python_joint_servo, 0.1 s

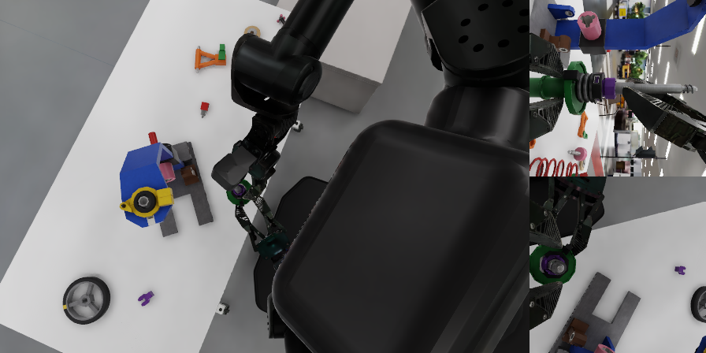R joints -60 -59 87 -140 -72 56 -18, 260 -60 198, 17 45 -88, 95 -33 2, 42. L joints 5 17 -64 -53 -2 -57 31, 248 -51 111, 82 -58 1, -58 -82 1, 25. Camera 161 16 958, 7 -16 -98, -93 -38 0
right.servo_j([-1.047, -1.038, 1.518, -2.436, -1.265, 0.971, -0.318])
right.gripper.move(0.042)
left.servo_j([0.083, 0.295, -1.115, -0.933, -0.036, -0.987, 0.547])
left.gripper.move(0.025)

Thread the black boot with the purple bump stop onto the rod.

right.servo_j([-1.051, -1.049, 1.512, -2.436, -1.284, 0.969, -0.310])
right.gripper.move(0.026)
left.gripper.move(0.000)
